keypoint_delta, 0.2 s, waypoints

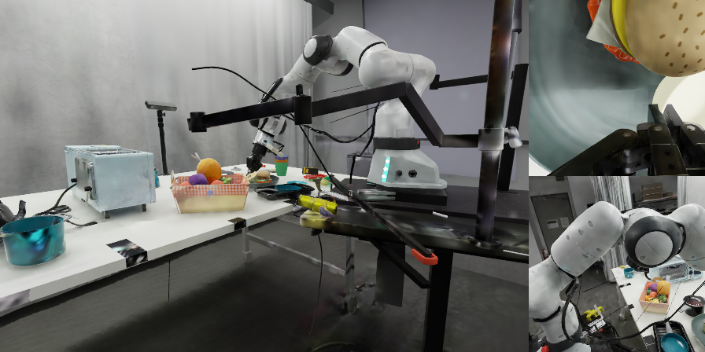R -75 267 1434, -37 90 -22, -44 -38 -82, 6. Camera 310, 0 19 98, 100 0 0

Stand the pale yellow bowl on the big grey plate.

R500500500498499496502502503
